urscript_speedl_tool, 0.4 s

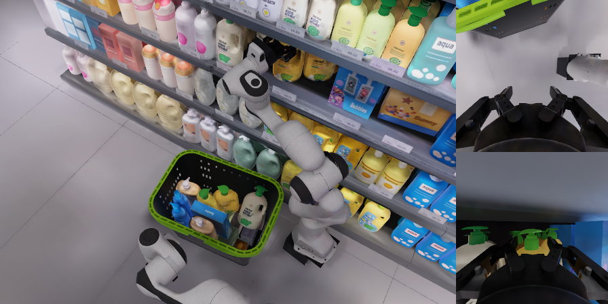R 248 1006 1198, 78 -22 59, 60 0 -80, 68. L -253 1547 455, 3 100 -5, 74 -5 -67, 85. Camera 1991, 0 83 55, 100 0 0

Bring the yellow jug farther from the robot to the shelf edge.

speedl(in_tool([0.000, -0.001, 0.001, 0.01, 0.00, 0.02]), a=5) # right
rq_move(205) # right
speedl(in_tool([0.000, 0.000, 0.000, 0.00, 0.00, 0.00]), a=5) # left
rq_move(0) # left
